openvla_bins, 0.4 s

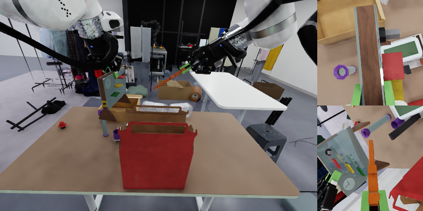R 103 -144 546, -84 44 33, 44 89 -7, 12. L -188 -124 549, 4 58 82, 98 13 -14, 26. Camera 532, 6 -87 -49

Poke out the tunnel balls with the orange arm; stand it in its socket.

175 155 171 199 81 115 0 156 123 142 134 49 83 0
